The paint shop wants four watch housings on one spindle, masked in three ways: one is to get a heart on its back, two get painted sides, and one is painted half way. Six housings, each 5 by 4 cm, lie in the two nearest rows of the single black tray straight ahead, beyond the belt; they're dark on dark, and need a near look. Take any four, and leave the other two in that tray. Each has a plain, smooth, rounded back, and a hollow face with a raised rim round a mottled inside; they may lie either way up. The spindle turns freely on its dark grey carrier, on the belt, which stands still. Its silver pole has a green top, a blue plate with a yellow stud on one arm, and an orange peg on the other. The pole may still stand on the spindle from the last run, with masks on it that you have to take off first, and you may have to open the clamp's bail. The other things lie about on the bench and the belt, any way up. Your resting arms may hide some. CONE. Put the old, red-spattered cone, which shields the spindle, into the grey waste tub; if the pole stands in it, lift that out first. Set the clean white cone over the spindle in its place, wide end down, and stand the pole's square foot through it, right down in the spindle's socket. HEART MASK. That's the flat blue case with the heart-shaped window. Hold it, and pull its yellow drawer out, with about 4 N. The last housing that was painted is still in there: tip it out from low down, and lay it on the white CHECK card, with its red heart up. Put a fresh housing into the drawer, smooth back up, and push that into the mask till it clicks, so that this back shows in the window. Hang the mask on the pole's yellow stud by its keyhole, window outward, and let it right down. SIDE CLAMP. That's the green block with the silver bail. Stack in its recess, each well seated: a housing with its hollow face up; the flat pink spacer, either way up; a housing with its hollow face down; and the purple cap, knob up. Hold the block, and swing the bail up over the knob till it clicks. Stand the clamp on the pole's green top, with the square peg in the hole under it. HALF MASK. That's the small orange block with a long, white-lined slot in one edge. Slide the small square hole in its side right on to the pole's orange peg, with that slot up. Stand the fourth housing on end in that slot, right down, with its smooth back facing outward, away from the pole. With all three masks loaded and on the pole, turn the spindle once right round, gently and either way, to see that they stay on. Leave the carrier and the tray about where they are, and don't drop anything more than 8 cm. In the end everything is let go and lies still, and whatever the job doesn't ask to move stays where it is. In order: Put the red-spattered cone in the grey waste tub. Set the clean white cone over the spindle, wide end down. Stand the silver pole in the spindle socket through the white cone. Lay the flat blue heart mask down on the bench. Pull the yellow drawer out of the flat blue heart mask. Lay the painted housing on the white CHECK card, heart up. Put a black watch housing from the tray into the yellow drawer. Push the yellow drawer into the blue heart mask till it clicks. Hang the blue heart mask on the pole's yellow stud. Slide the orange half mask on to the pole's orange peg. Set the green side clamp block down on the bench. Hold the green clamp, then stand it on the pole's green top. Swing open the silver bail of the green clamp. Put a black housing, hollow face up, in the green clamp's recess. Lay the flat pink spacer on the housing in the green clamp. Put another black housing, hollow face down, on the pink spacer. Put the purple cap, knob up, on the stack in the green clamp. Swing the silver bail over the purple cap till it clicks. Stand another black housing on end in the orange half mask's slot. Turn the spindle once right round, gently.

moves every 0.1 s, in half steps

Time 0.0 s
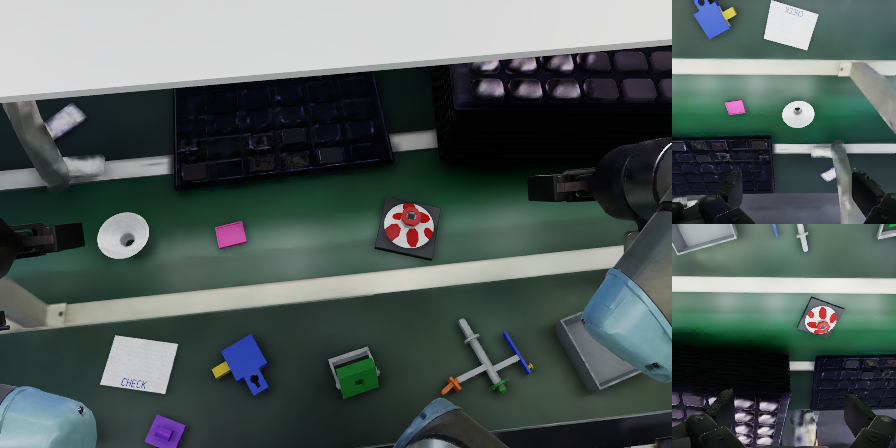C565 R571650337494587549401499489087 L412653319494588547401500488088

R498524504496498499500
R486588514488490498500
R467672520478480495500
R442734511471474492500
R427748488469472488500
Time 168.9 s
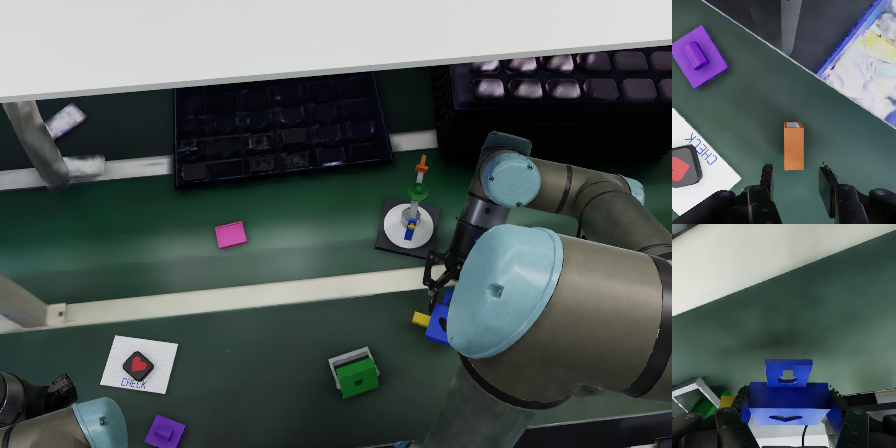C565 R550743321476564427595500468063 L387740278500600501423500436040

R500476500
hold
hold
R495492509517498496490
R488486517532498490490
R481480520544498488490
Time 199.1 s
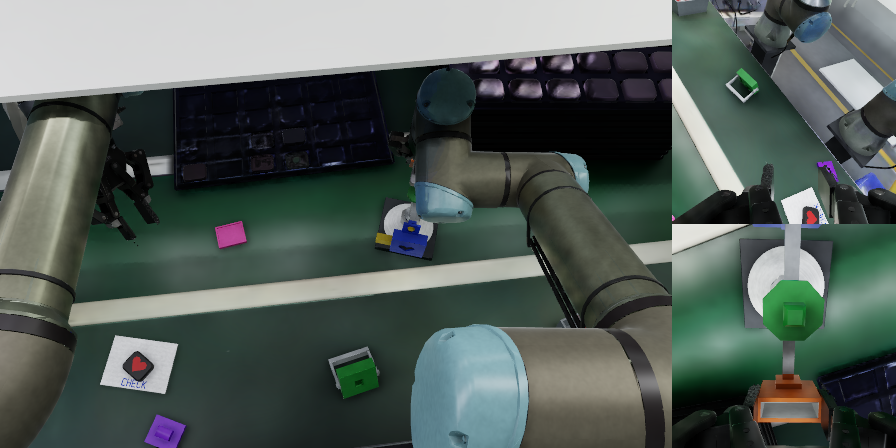C565 R540724391505596529402499522049 L429686337542571443451465420039

R500500500500500502515
R500500500500500502515
R500500498500500502515
R502500498500500500508
R500456486
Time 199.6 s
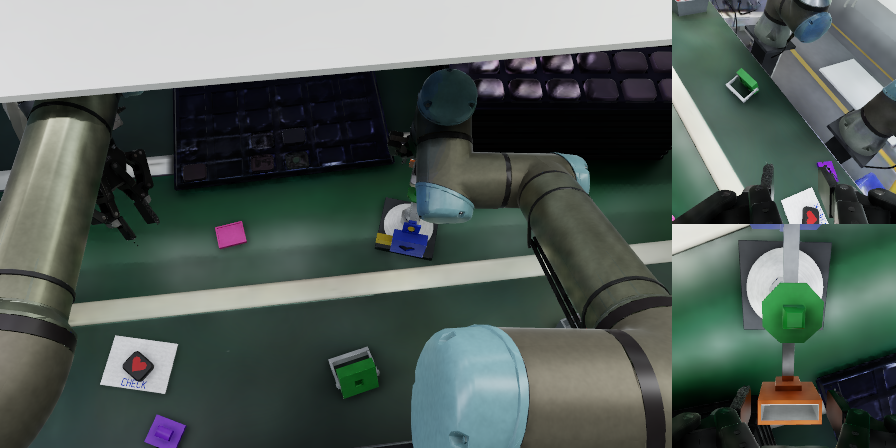C565 R540724390504596528402498522063 L429686337542571443451465420039

R497412475
R497420479
R497466494
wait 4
L502500500
L508504499497498506500
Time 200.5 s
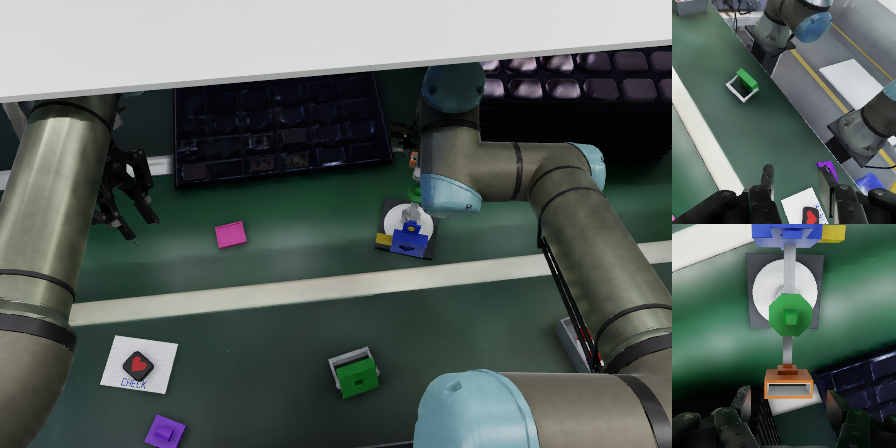C565 R540713388504596529402498522063 L429686337542571443452465420039

L516512498493494509500
L525518497488488515500
L533524494486484518500
L541530493481480522500
L548534490479480525500
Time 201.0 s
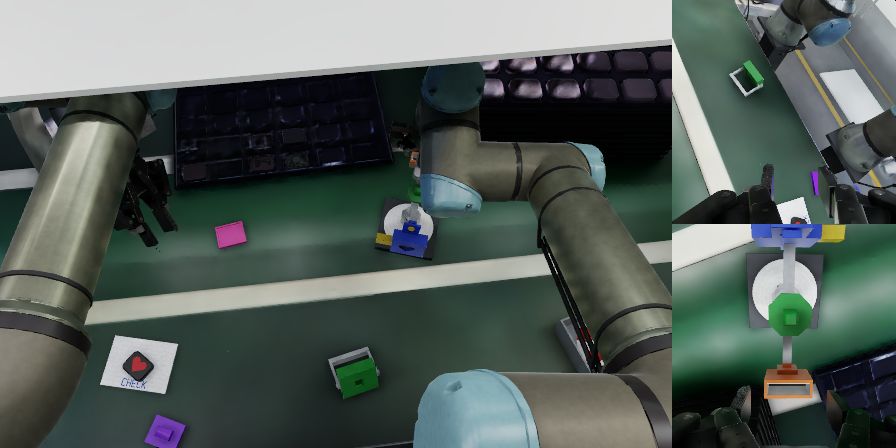C565 R540713388504596529402498522063 L436691336539570440466450420039

L552534489478476529500
L556538485476476533500
L559540483475474535500
L559540479475474535500
L557544477477474537500
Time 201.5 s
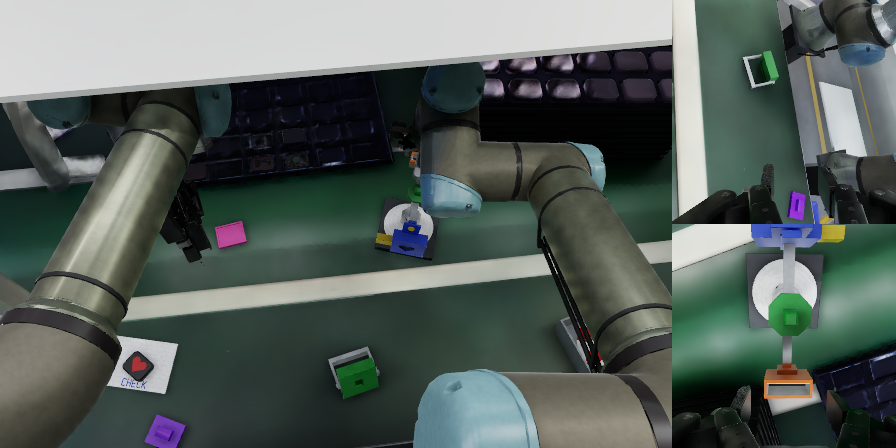C565 R540713388504596529402498522063 L449700332533567434498431428039

L556542473477474539500
L554540473479474540500
L552538470479474538500
L548536472483478536500
L544534471483480534500
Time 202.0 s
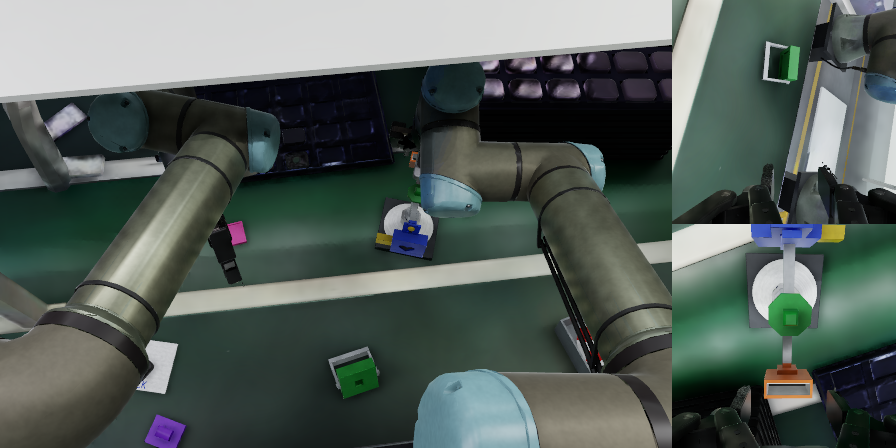C565 R540713388504596529402498522063 L461709326527565429532425443039

L538530475486482532500
L531526476488484527500
L525520481491486523500
L518516484494490515500
L511508491497494510500
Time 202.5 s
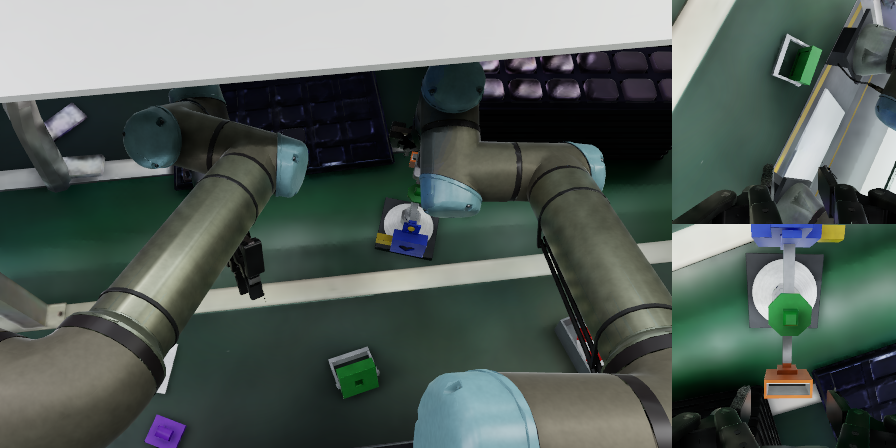C565 R540713388504596529402498522063 L467714321522564427552428453039

L505504495
hold
hold
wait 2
L502502500500498502500
L510506499495494505500
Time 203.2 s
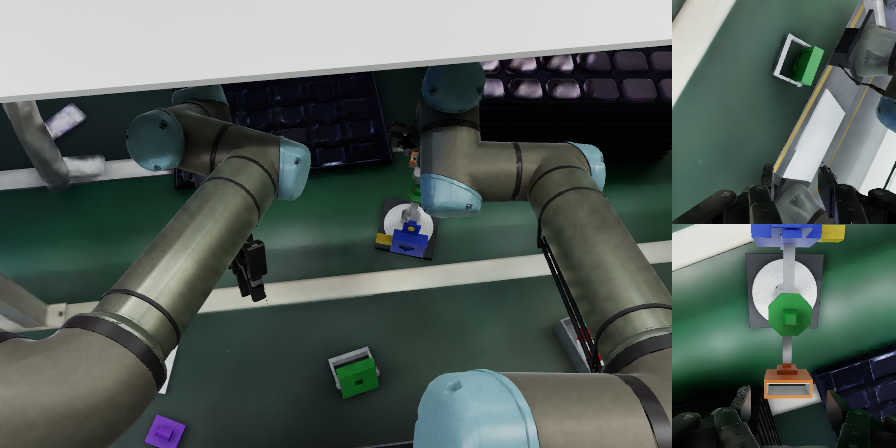C565 R540713388504596529402498522063 L468714320522564426554429454039

L523514497493488511500
L537524493488482517500
L548532490485478522500
L554538487480474528500
L561542484476472533500
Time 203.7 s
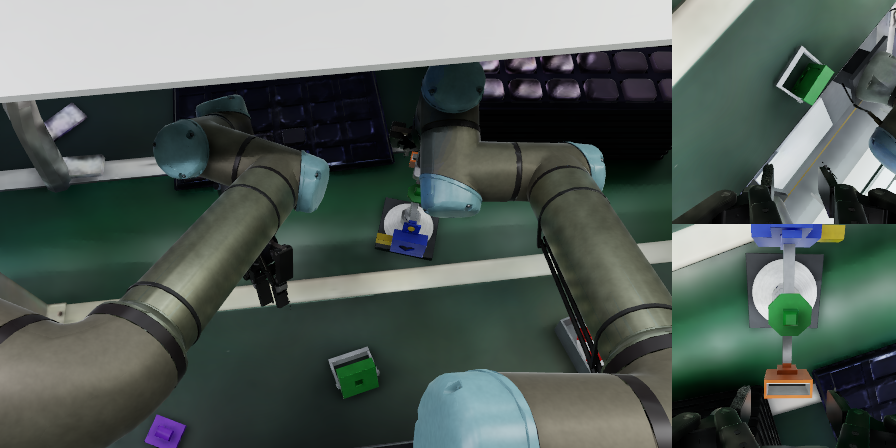C565 R540713388504596529402498522063 L477720319524559423571435472039

L565546480475468537500
L568548477473468539500
L568550475473466541500
L568550471470468543500
L566548470472470545500
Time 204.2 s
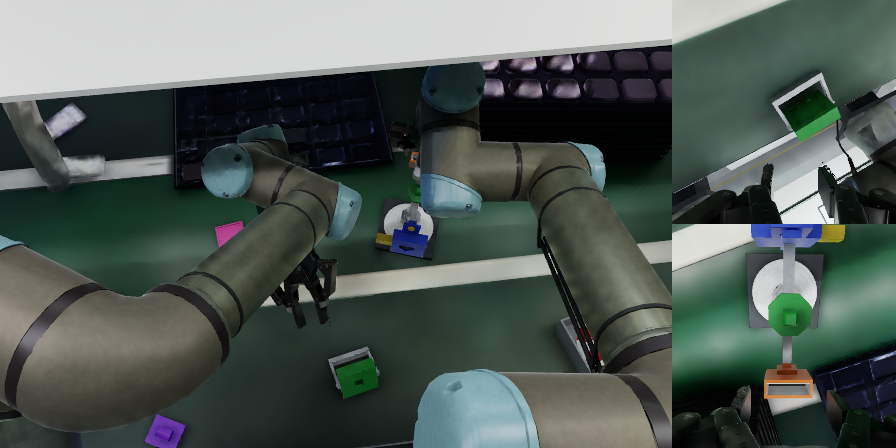C565 R540713388504596529402498522063 L492731313527551418591459505039

L563546468472472543500
L556544469474474541500
L548540470475476537500
L542534473479480534500
L535528476482484528500
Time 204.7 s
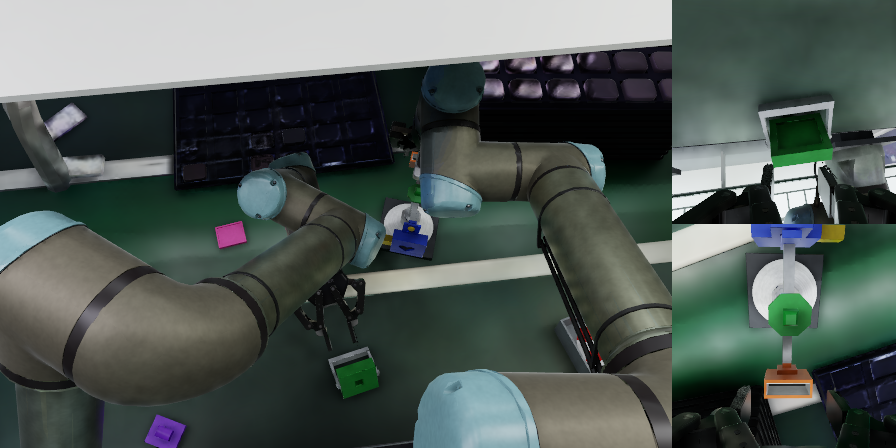C565 R540713388504596529402498522063 L504739306529543415596490527039

L527522481487488523500
L515514490490494515500
L507508495495496505500
hold
hold
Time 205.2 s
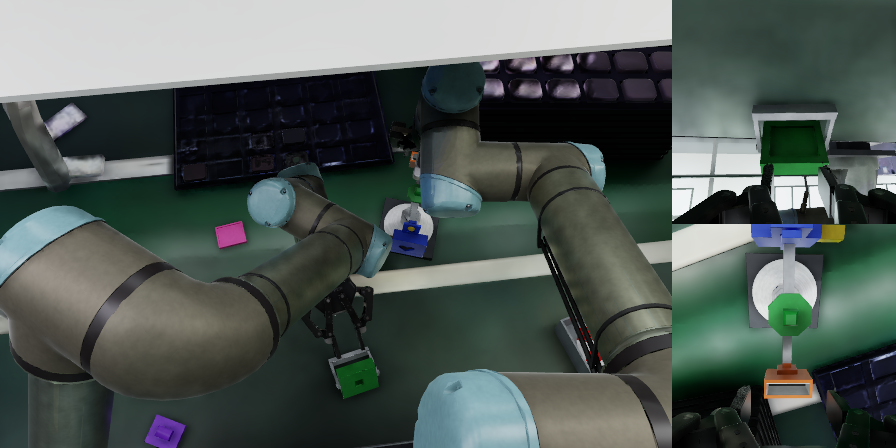C565 R540713388504596529402498522063 L507742304529541414595500532039

hold
hold
L500500502500500500540
L500500502500500500540
L502504496500502500540
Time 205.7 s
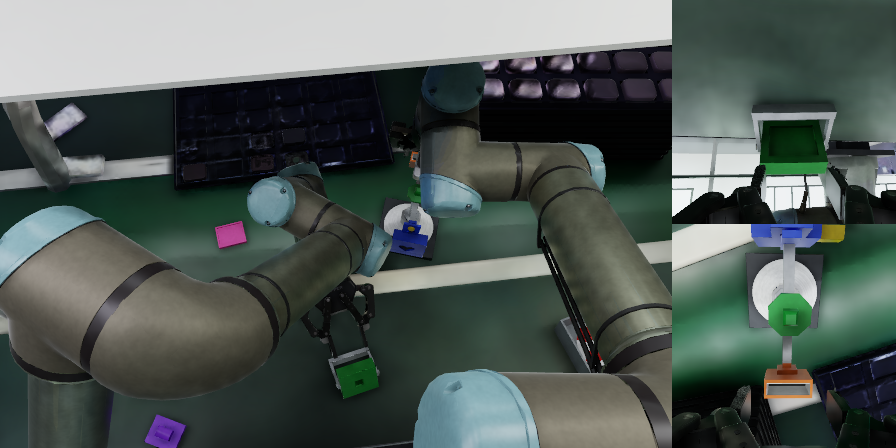C565 R540713388504596529402498522063 L507742305529541414595499532058

L504512488500502502534
L504516484498502502522
L504514484498500502510
L504512486
L504510488
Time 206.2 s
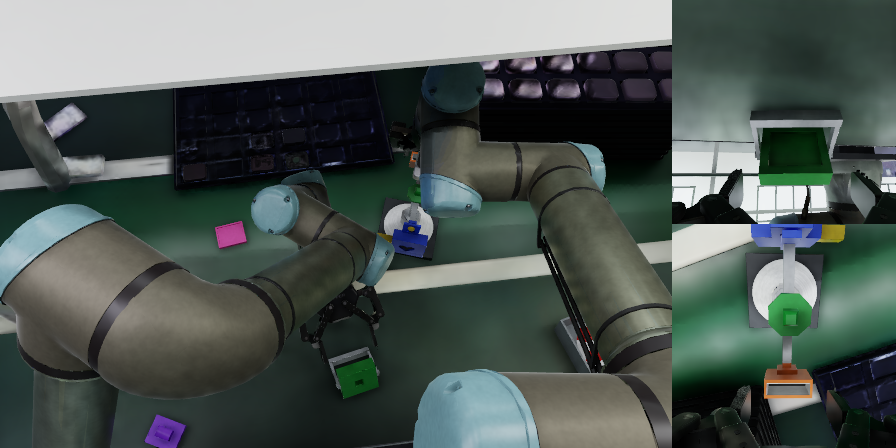C565 R540713388504596529402498522063 L507744302528540413595500531086

L504508488
L504506488
L504504488
L503502492
L505502493
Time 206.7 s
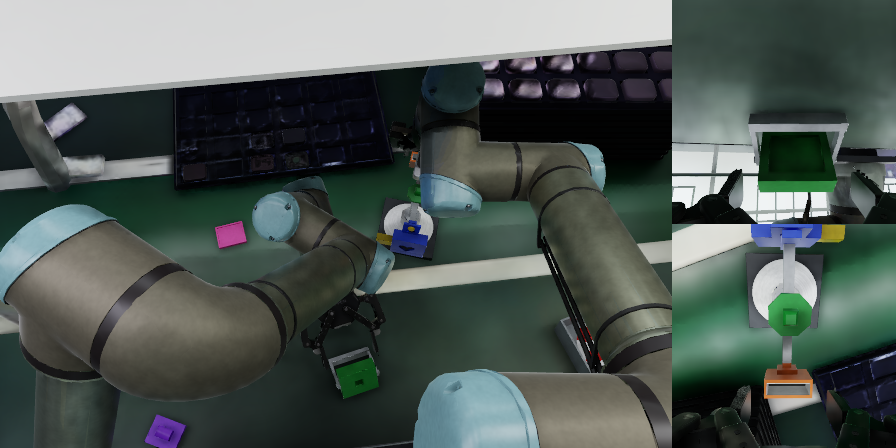C565 R540713388504596529402498522063 L508746300528540413595501531086

L503502492
L503502492
L503502494
L503502494
L503500494
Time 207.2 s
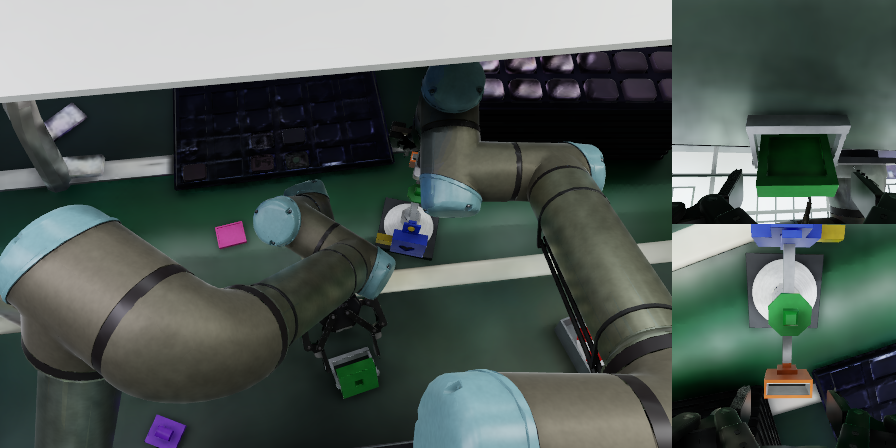C565 R540713388504596529402498522063 L508747298528540413595501531086

L503500494
L503500494
L503502494
L503500494
L503500494
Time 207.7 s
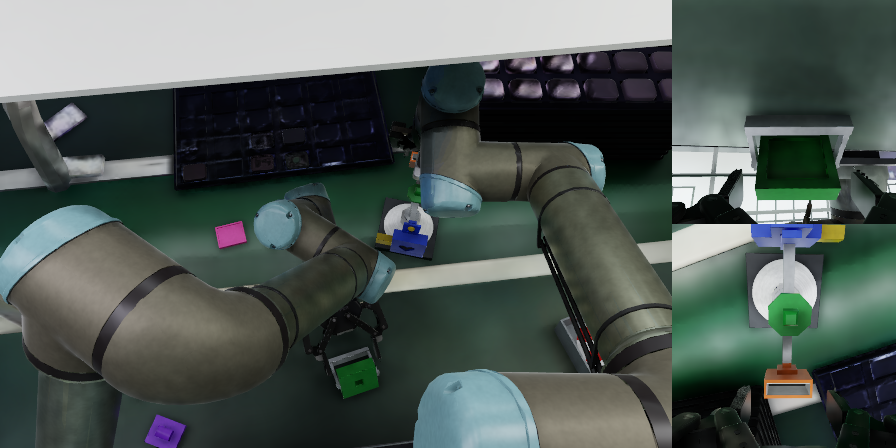C565 R540713388504596529402498522063 L509747297528540413595501531086

L503500494
L503502494
L502500496
hold
hold
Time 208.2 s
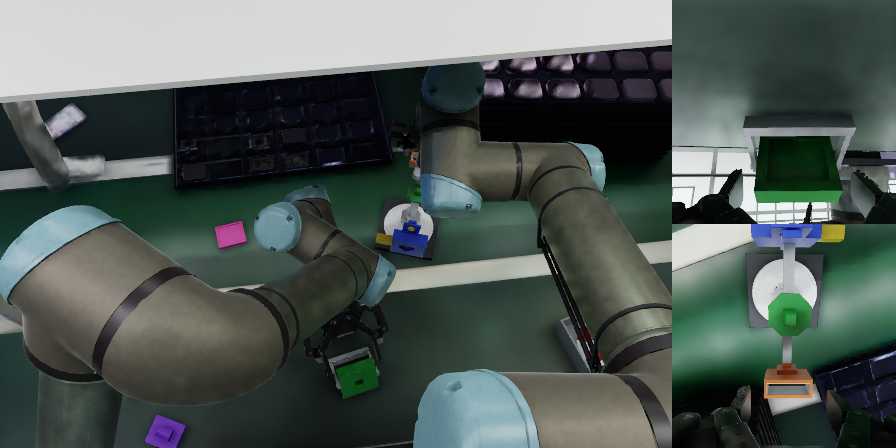C565 R540713388504596529402498522063 L509747296528540413595501531086

hold
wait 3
L500500500500502500472
L500500500500502500472
L500500500500500500472
L500502500500500500487
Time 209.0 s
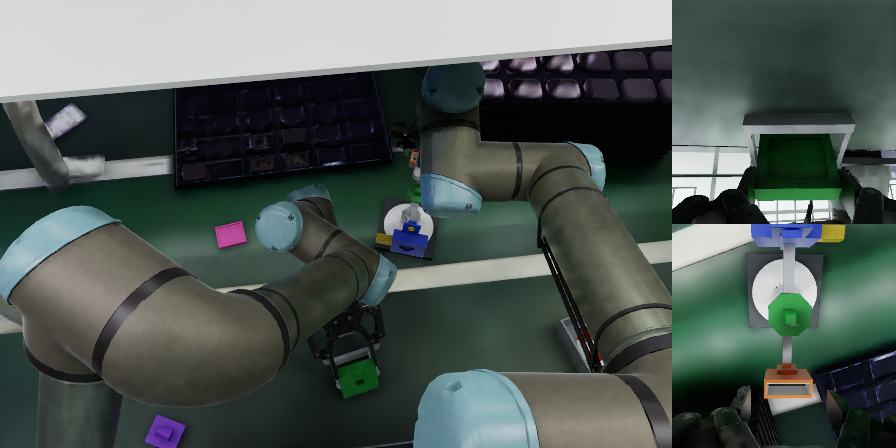C565 R540713388504596529402498522063 L509747296528540413595500531067

L500502500500500500491
L498500500500500500491
L498476500500500500491
L500452500
L500432500
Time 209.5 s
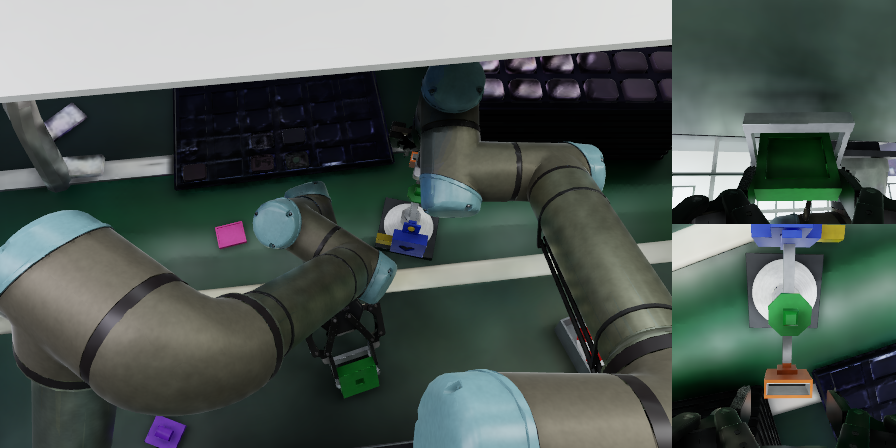C565 R540713388504596529402498522063 L509742296528540413595501531067

L500430500
L500454500
L502480502
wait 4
L498502498502502498490
L498504498509504489490
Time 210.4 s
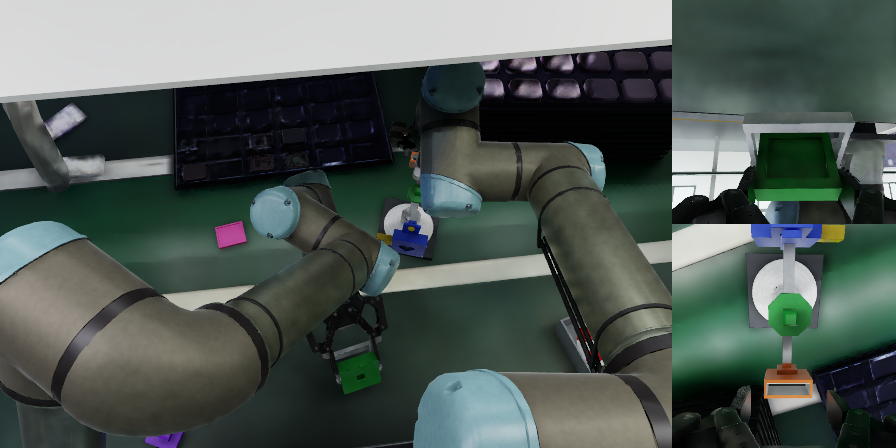C565 R540713388504596529402498522063 L509735296528541413595499530067

L497506496519506478490
L497506494529508465490
L495506491538510457490
L495506491545514449490
L493502491551516446490
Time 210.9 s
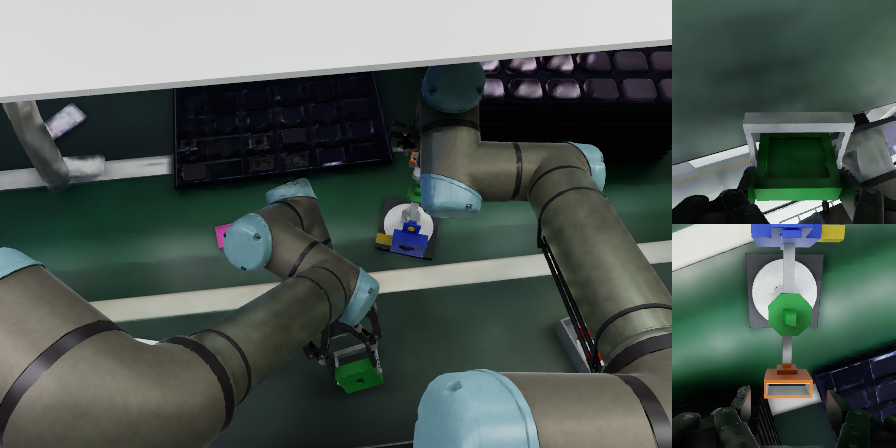C565 R540713388504596529402498522063 L508737295536553423592464517067

L493498491554518444490
L491494489555520447490
L491490489555520449490
L492486487553520452490
L492484487548518458490
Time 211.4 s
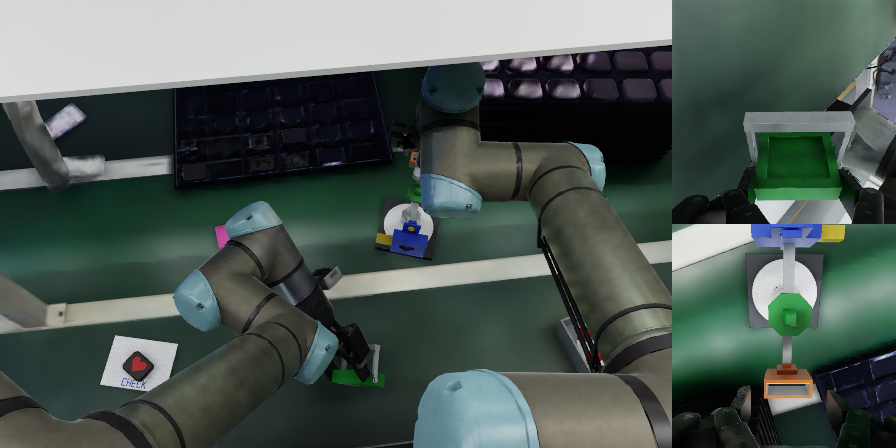C565 R540713388504596529402498522063 L507736292550565442569430481067

L491484489541516465490
L491486491532512474490
L495490493520508484490
L499494496509502493490
hold
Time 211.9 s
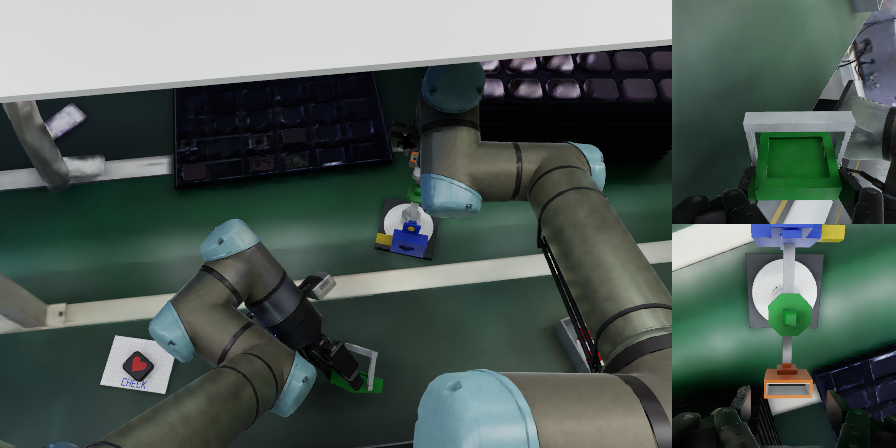C565 R540713388504596529402498522063 L506733290556567451556426463067

hold
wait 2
L500502502502502498490
L499508510507504495490
L497516520516506488490
L494526528524508483490
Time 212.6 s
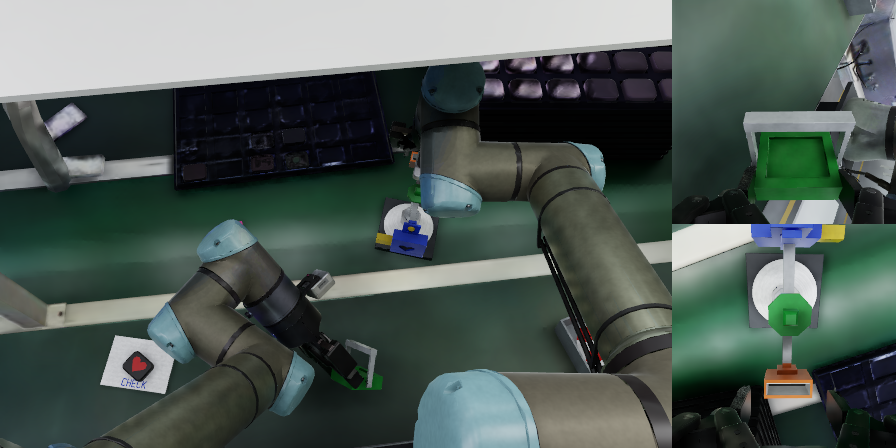C565 R540713388504596529402498522063 L505735293558567454551426457067

L492532533531510480490
L489536539537512477490
L486538545542514475490
L482538544548516474490
L478536544552518474490
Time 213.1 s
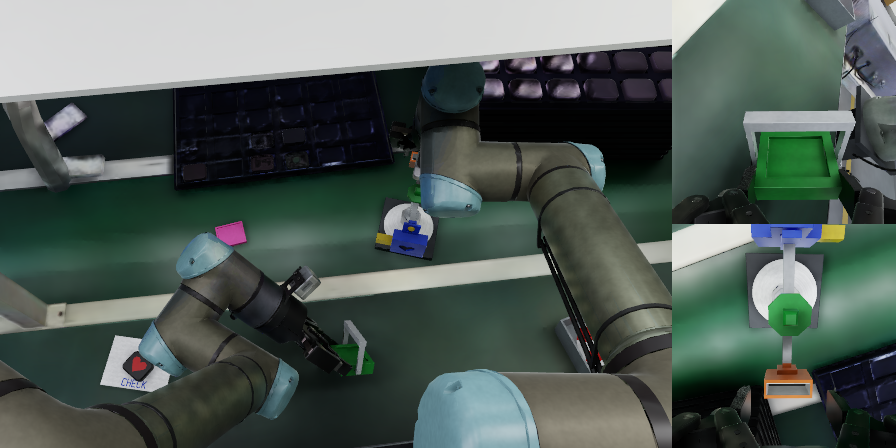C565 R540713388504596529402498522063 L503742302567567469531436430067

L474534541555518477490
L473530539557518479490
L469526534557518481490
L468520530555516483490
L468514526552516487490
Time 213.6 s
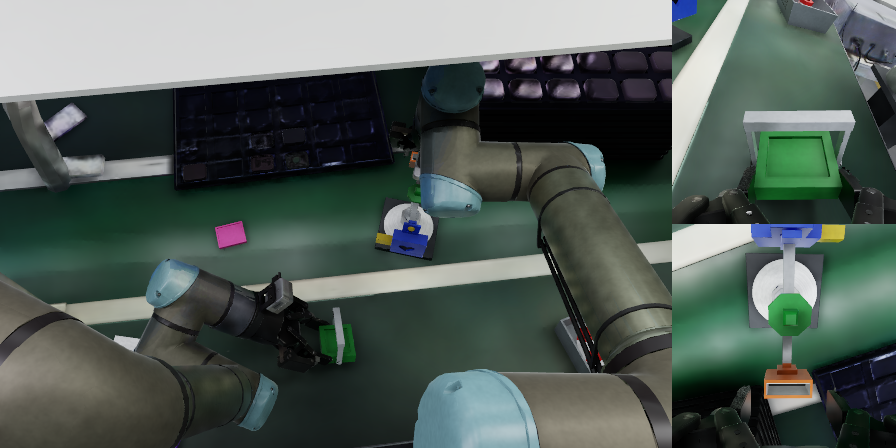C565 R540713388504596529402498522063 L496748310575565489511471405067

L471510520548514488490
L472508514541512491490
L476506511533508494490
L483502508527506497490
L489502505516504498490
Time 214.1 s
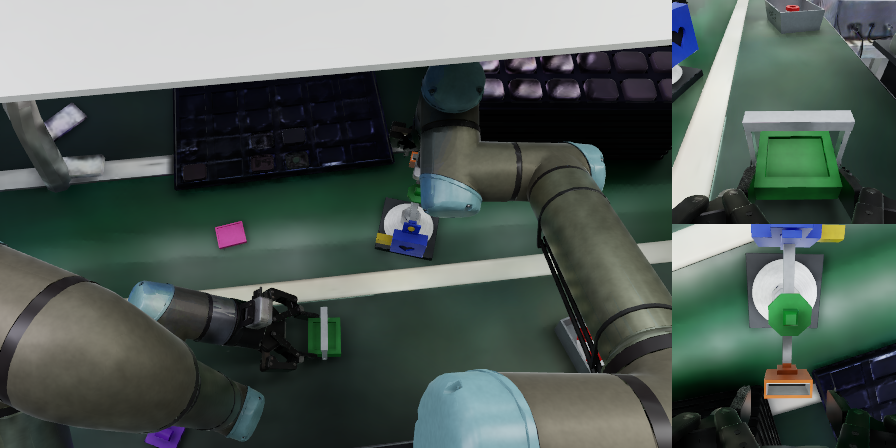C565 R540713388504596529402498522063 L491749313578562501503499400067

L494502501506502499490
hold
hold
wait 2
L500506500
L500510500
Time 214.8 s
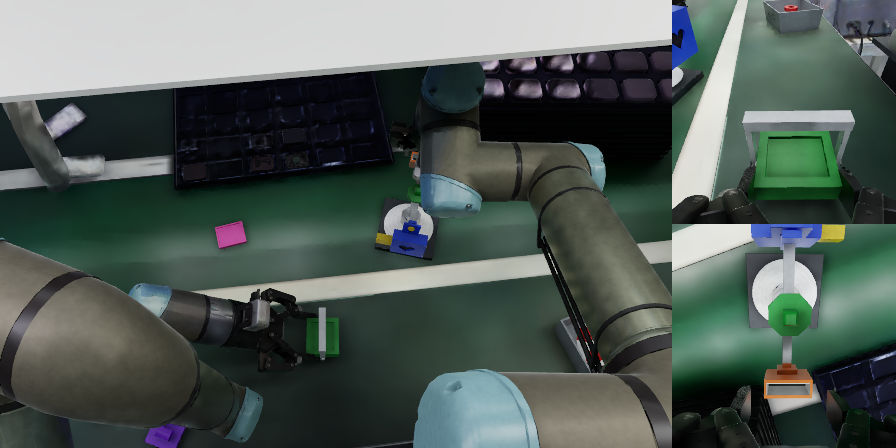C565 R540713388504596529402498522063 L491750313579562502502500400067

L500514500
L500512500
L498512500
L498510500
L500508500
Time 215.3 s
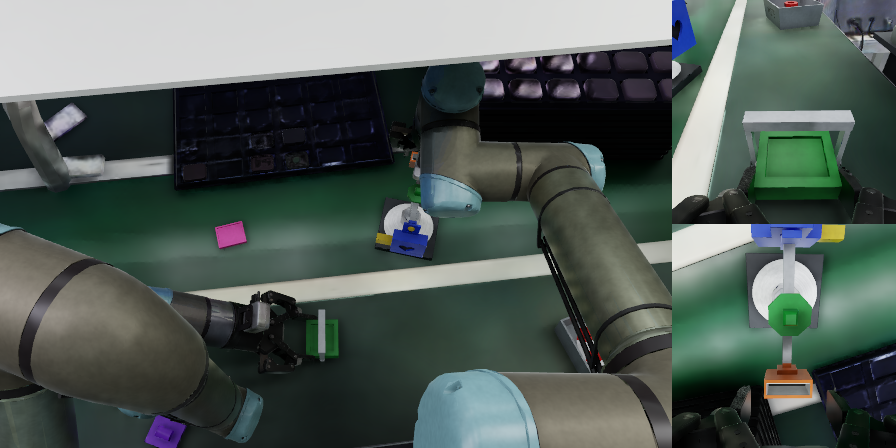C565 R540713388504596529402498522063 L490752313579562502502500400067

L500508500
L500508500502500498490
L500508500
L500506500
L500506500
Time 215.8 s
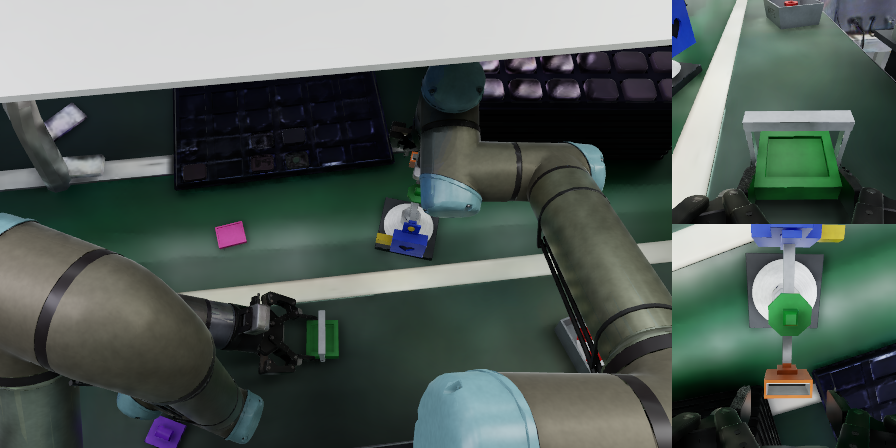C565 R540713388504596529402498522063 L490753313579561502502501400067

L500506500
L500506500
L498506500
L498508500
L500508500
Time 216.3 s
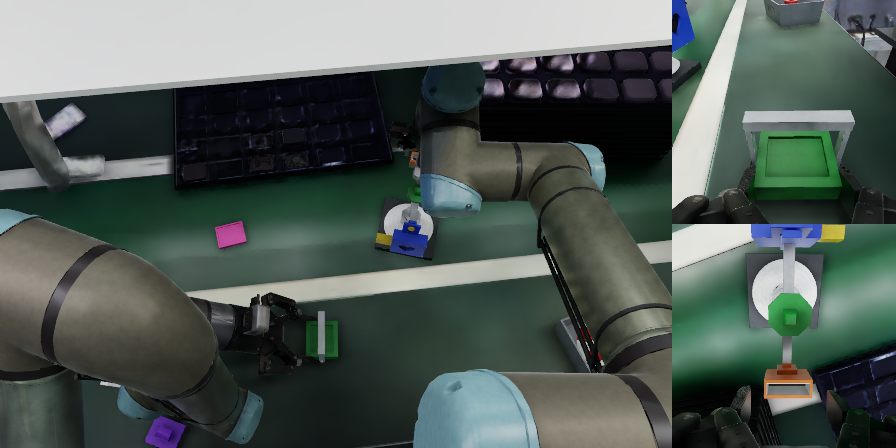C565 R540713388504596529402498522063 L490755313579561502502501400067

L500506500
L500506500
L500504500
hold
hold
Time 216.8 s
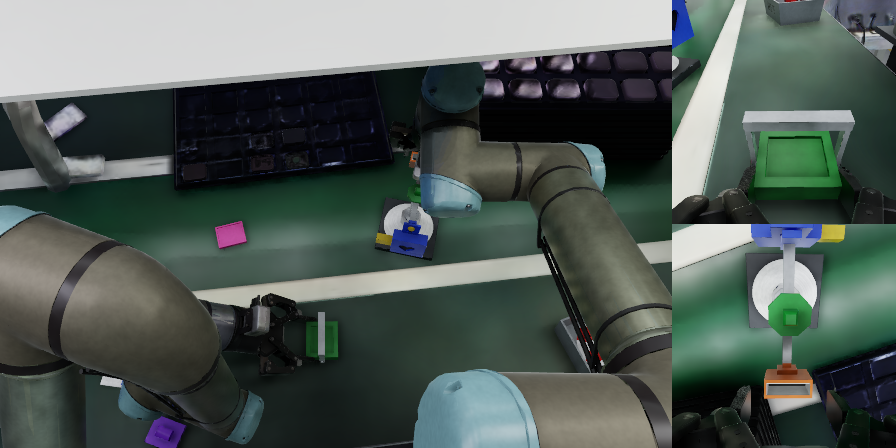C565 R540713388504596529402498522063 L490756313579561502502501400067

hold
hold
L500500500500498500519
L500500500500498500519
L500502498500500500519
L500502498500500500510
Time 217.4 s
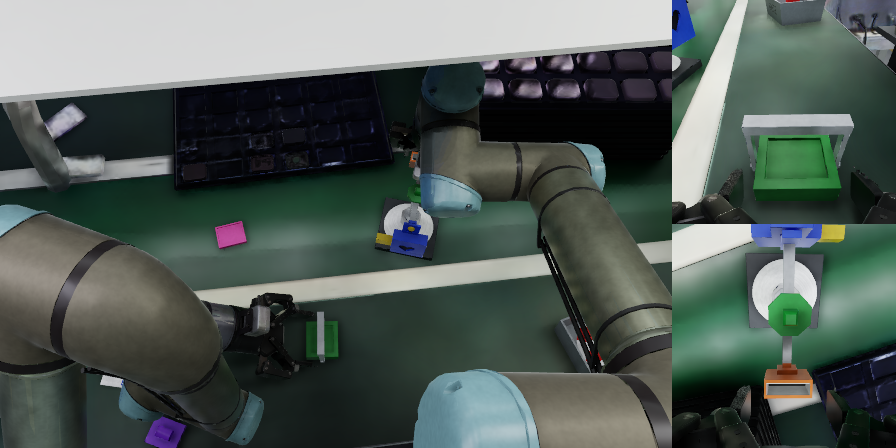C565 R540713388504596529402498522063 L490756313579561503503501400086

L464474497
L428444499
L436448498
L474476499
hold
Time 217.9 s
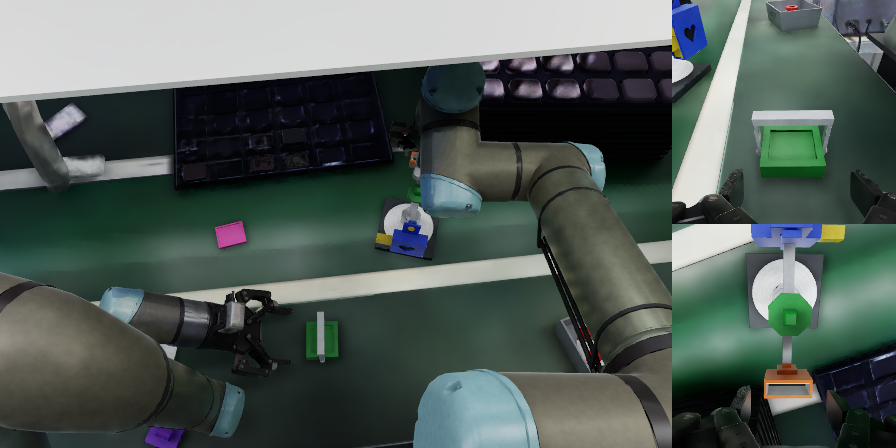C565 R540713388504596529402498522063 L481749313579561503503501400086

hold
hold
R500474500500500500522
R500450500500500500522
R500452500500500500522
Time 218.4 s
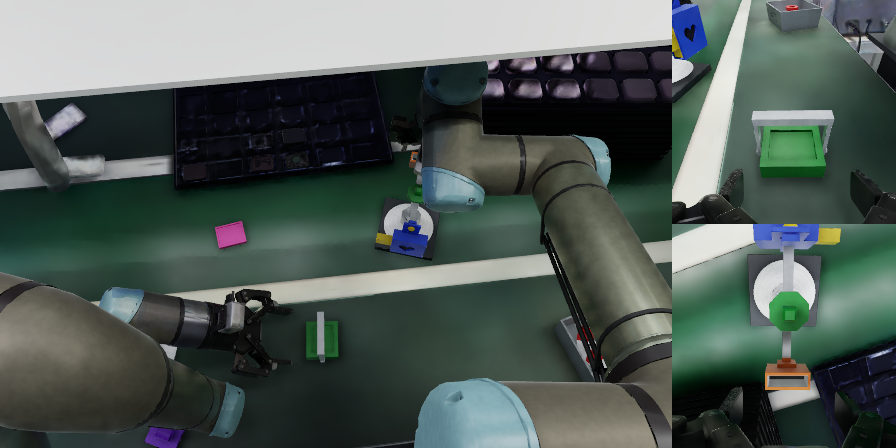C565 R540709388504596528402498522080 L481749313579561503503501400086

R500478500500500500511
hold
hold
hold
R497506475495506505500
R490526408483522524500
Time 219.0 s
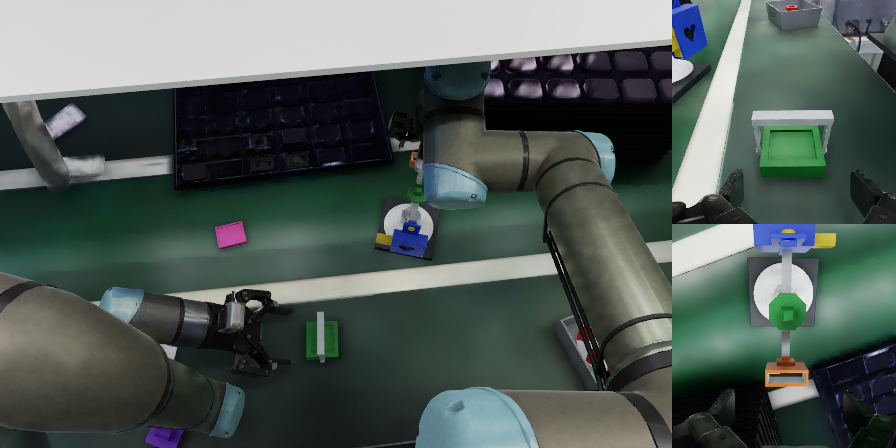C565 R539708385503596526403496524086 L481749313579561503503501400086

R473550319466544546500
R451562258452564562500
R430558245445572563500
R426544281448568556500
R442526353463548538500
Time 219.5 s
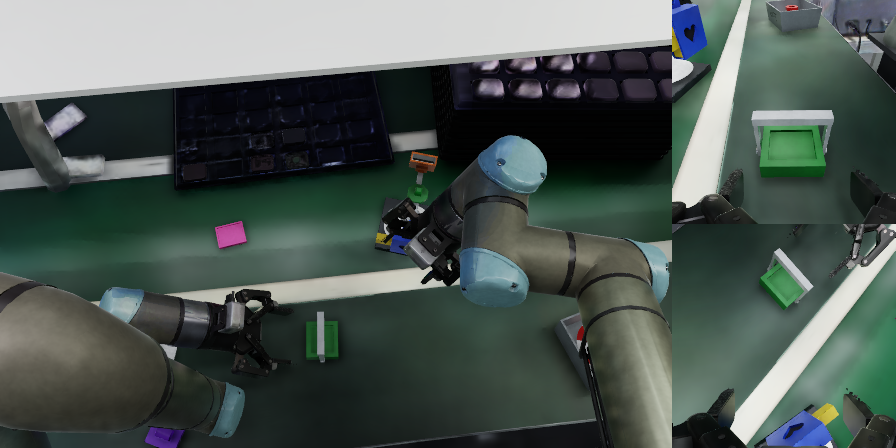C565 R527719336466594498433477570086 L481749313579561503503501400086

R470512434482522518500
R492504483495506505500
hold
hold
hold
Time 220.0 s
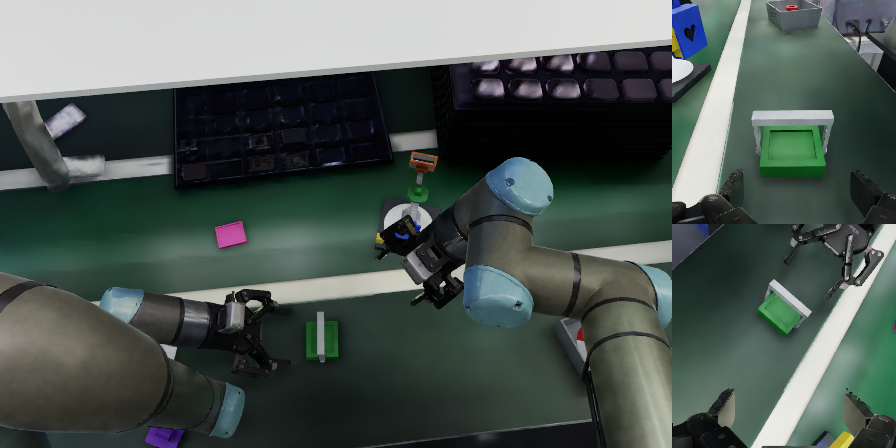C565 R524720331461592496439477576086 L481749313579561503503501400086

hold
R495524495495506505500
R474578483481524524500
R445636461462546545500
R421658437448564562500
R411634422445570563500
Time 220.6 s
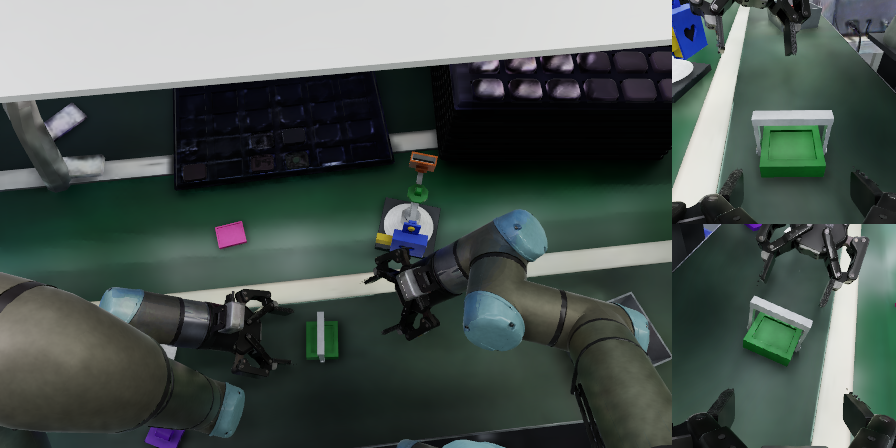C565 R514743323434575492470484594086 L481749313579561503503501400086

R417588425450566556500
R440544448465546540500
R473516476483522520500
R495504495495504505500
hold
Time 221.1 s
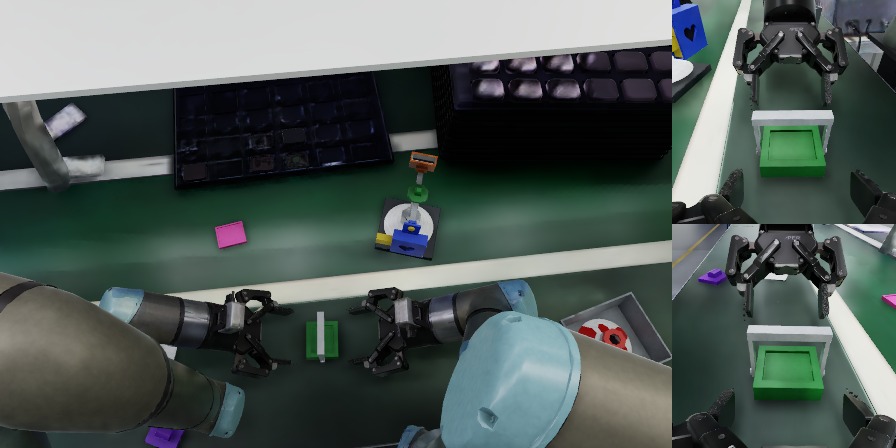C565 R505751314418557498497500600086 L481749313579561503503501400086

hold
hold
hold
R492502499
R484502500500500498500
R480504499
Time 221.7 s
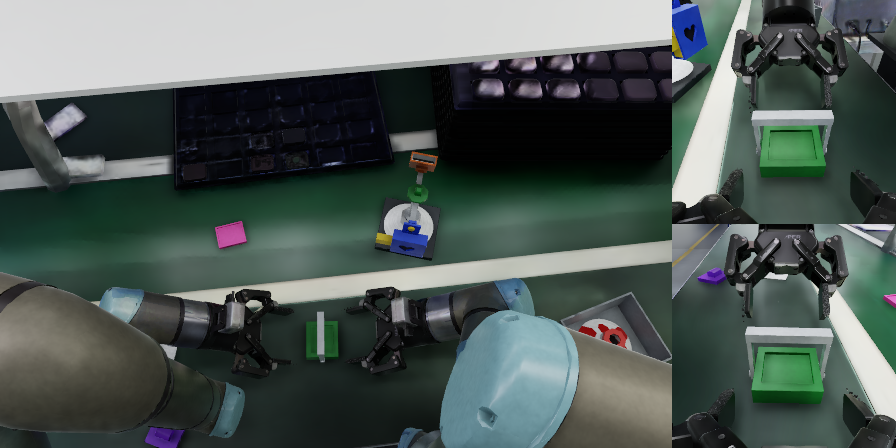C565 R503752314418558498497500600086 L481749313579561503503501400086

R482504498
R484506498500502498500
R486504500
R488506498
R490506499
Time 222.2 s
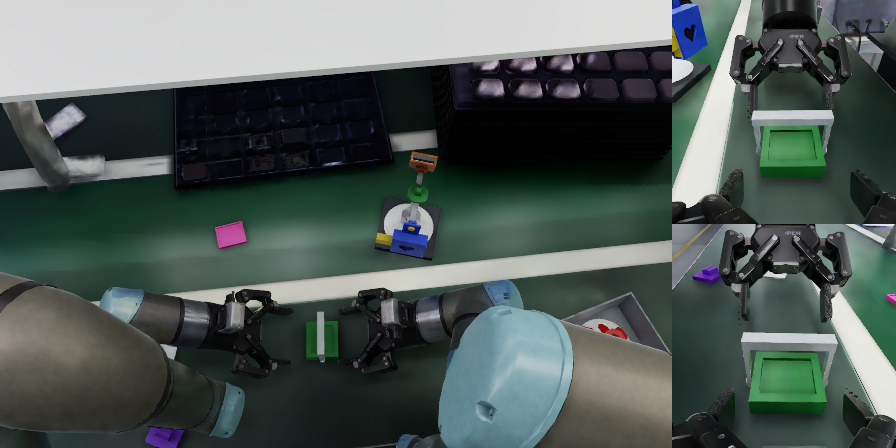C565 R500753314419559499498499600086 L481749313579561503503501400086

R490506499
R490506499
R492504499
R492504499
R492504499
